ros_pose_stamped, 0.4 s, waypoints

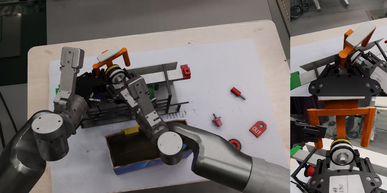R 534 13 243, 88 43 -19, 44 -90 0, 48. L 532 63 296, 78 -34 -53, -32 -94 14, 14. Camera 175 -16 1030, 35 -5 -93, -13 -99 0
right_pose: {position: {x: 0.5338, y: 0.0131, z: 0.2429}, orientation: {x: -0.753, y: -0.174, z: -0.619, w: 0.142}}
right_gripper: {position: 0.0478}
left_pose: {position: {x: 0.5325, y: 0.0634, z: 0.2957}, orientation: {x: 0.868, y: -0.107, z: 0.464, w: 0.140}}
left_gripper: {position: 0.0139}

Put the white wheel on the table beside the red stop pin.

right_pose: {position: {x: 0.4939, y: -0.0151, z: 0.2519}, orientation: {x: -0.760, y: -0.178, z: -0.610, w: 0.139}}
right_gripper: {position: 0.0032}
left_pose: {position: {x: 0.5324, y: 0.0634, z: 0.2957}, orientation: {x: 0.868, y: -0.107, z: 0.464, w: 0.139}}
left_gripper: {position: 0.0000}
